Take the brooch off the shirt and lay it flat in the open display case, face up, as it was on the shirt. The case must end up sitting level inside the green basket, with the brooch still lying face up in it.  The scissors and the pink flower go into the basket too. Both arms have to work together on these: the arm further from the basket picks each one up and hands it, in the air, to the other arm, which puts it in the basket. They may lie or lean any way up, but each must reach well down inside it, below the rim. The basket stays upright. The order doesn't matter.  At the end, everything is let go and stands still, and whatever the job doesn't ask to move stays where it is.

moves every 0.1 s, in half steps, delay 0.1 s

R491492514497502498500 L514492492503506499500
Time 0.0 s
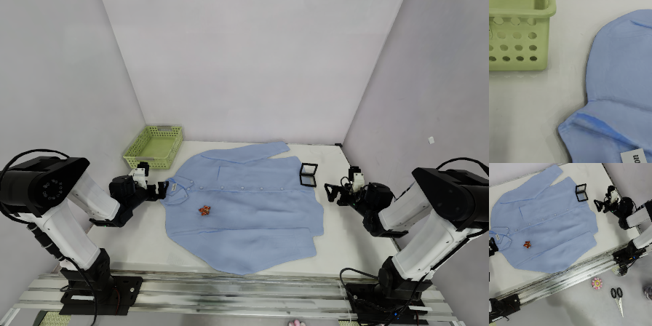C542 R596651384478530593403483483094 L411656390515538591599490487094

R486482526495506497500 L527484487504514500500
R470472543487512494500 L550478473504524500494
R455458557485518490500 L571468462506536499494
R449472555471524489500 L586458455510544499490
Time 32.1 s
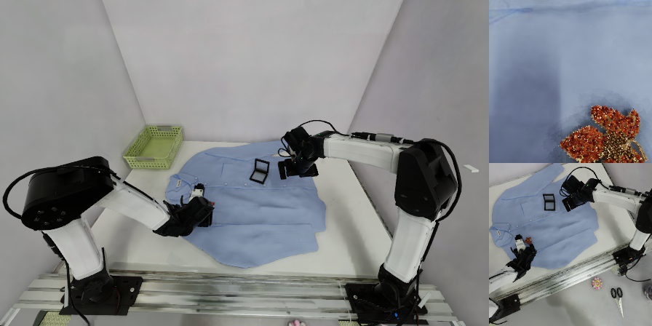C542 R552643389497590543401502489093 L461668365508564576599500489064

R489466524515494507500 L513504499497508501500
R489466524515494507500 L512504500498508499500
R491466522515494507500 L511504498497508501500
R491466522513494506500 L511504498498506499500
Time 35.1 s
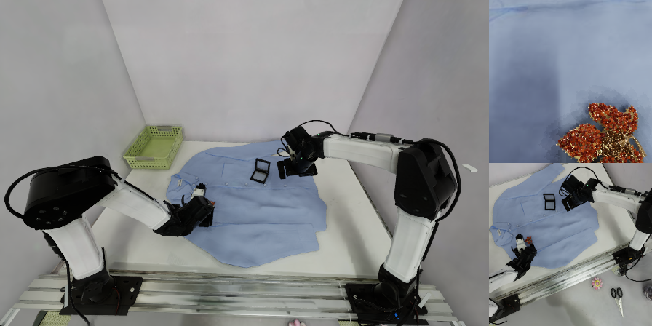C542 R551643389496590544401502487093 L462668365510565576599501487064

R494468517510498506500
R494468517510498506500 L506476502504500493500
R494468517510498506500 L513452506509500486500
R494468517510498506500 L515440510510500485500
R495468516510498506500 L516428515512498484500
R496472514510500506500 L522420526512496489500
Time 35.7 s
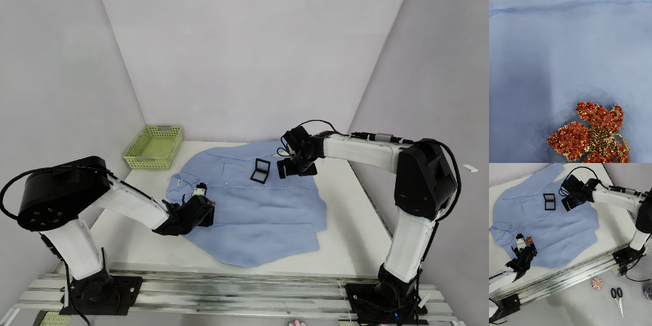C542 R550642390495589545401502486093 L464666365515565575599497483064

R497476508507500504500 L525418535509496496500
R500480504505500503500 L525436539505496503500
R501480503 L516456538502496508500
R501480503 L495486527501494510500
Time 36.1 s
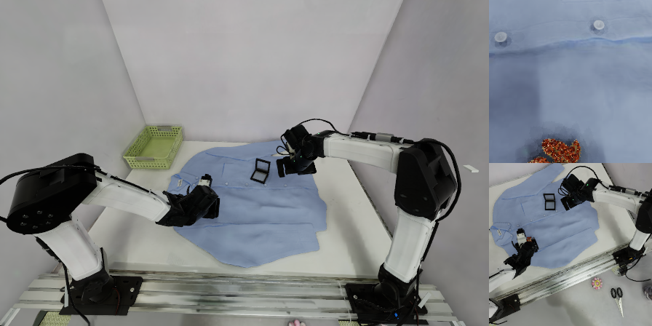C542 R550642391494588546401501485093 L471657369518564575598495481064

R501480503 L483510515501492510500
R501480503 L477520507501492510500
R502482501 L479514508504492505500
R500482500 L480508509505492503500
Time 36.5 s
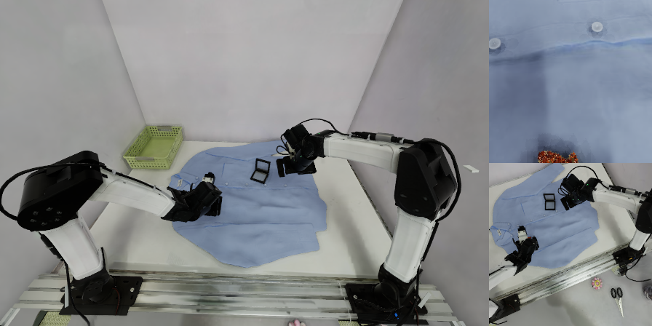C542 R550641391494588547401501485093 L471660370515567573598499481064

R502484501 L480506509506490502500
R502488501 L479506508507490500500
R500490500 L475506506507490500500
R503490499 L477500507508490498500
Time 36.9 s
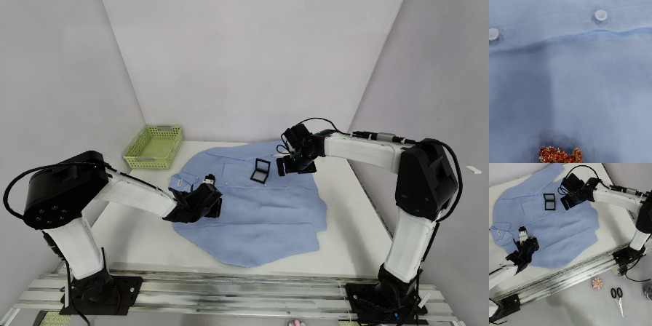C542 R550640391493588547401500485093 L470663369514568572598501480064

R503490499 L480494509508490498500
R501490498 L485490512509490496500
R501490498 L485488512509490496500
R503490499 L485488512509490496500
R503490499 L485490512509490496500
R503490499 L485490512509490496500
R503490499 L485490512509490496500
R503490499 L485490512508490498500
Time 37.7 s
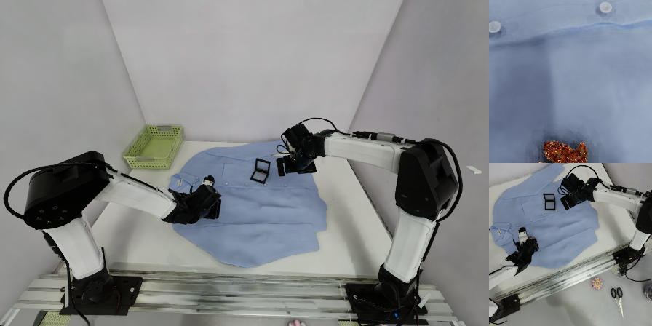C542 R550640391493588547401500485093 L470663369514568572598501480064

R503492499 L484490511508490498500
R501494498 L484490511508490498500
L486490510508492498500
L486490510508492498500
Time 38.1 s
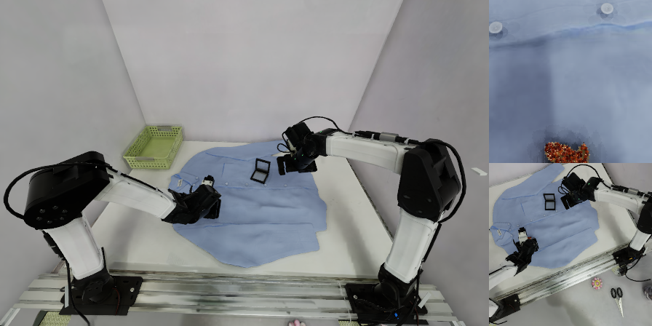C542 R550639391493587548401500485093 L469663369514568572598501481064

L486490510508492498500
R501504498 L487490509508492498500
R501504498 L487490509508492498500
L487490509507492500500
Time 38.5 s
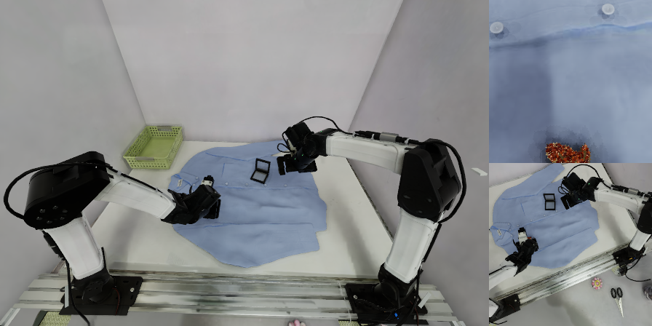C542 R550639391493587548401500485093 L469663369514568572598500481064

R501504498 L487490509507492500500
R501504498 L487490509507492500500
R501504498 L487488509507492500500
R501504498 L487490509507492500500
R501504498 L487496509507492500506
L487504509507492500506
L487512509507492500505
L487518509507492500500
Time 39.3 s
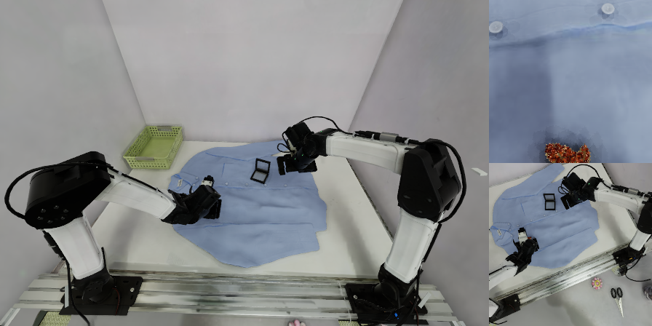C542 R550639391493587548401500485093 L469664369514568572598500481070

L486510510508492498500
L490504512508492498500
L490500512509492496500
L493502512508492498500
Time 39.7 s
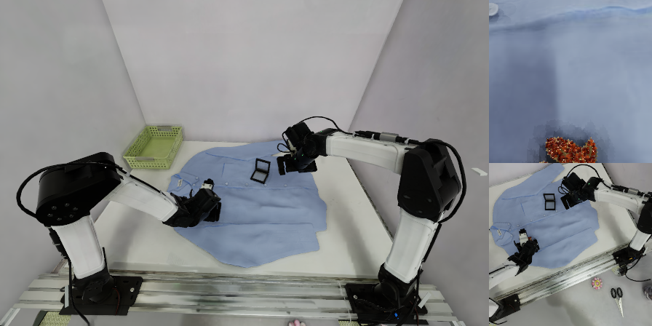C542 R550639391493587548401500485093 L469667369514568572598500481070

L491506511508492498500
L489506510508492498500
L487504509507492500500
L484502506506492502500
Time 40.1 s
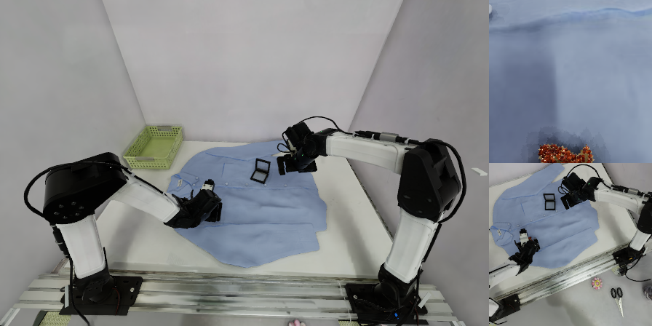C542 R550639391493587548401500485093 L470668370514566573598499481070

L483504504503492502500
L483504504503492502500
L483502504503492502500
L483502504503494502500
L483502504503494502500
L483502504503494502500
L483502504503492502500
L483502504503492502500
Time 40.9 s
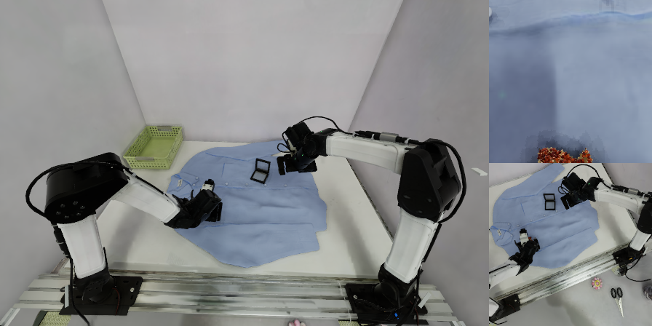C542 R550639391493587548401500485093 L470668370515566574598499481070

L485504502503492502500
L483504501503492502500
L483504501503494502500
L483504501503494502500
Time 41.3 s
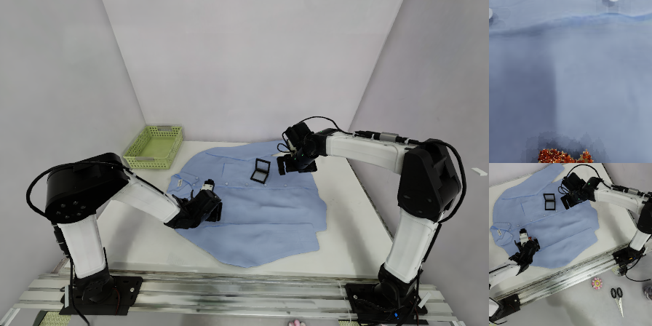C542 R550639391493587548401500485093 L470668370515565574598499482070

L483504501501494503500
L483504501501494503500
L483504501501494503500
L483504501501494503495
L483504501501494503495
